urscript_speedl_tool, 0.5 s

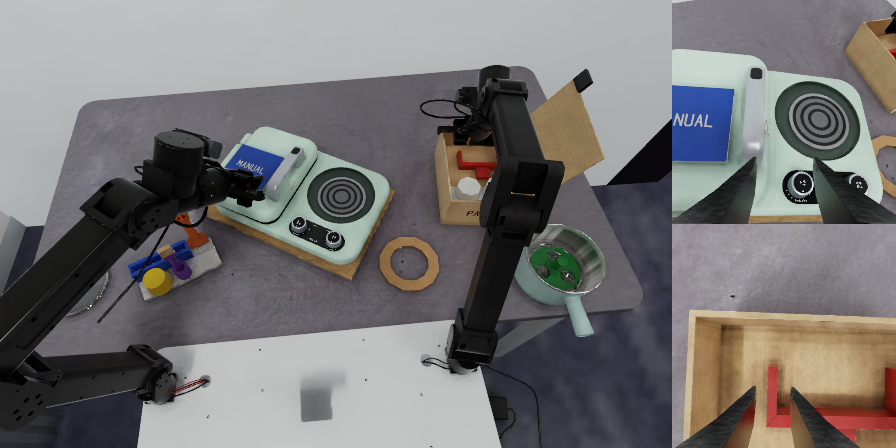R 308 749 657, 1 93 37, 100 0 -3, 21. L -162 584 433, 47 60 64, 87 -20 -45, 35. Camera 865, -1 87 50, 100 1 0

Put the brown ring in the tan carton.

speedl(in_tool([0.017, -0.001, -0.040, -0.01, 0.01, 0.00]), a=5) # right
rq_move(191) # right
speedl(in_tool([0.000, 0.000, 0.000, 0.00, 0.00, 0.00]), a=5) # left
rq_move(153) # left
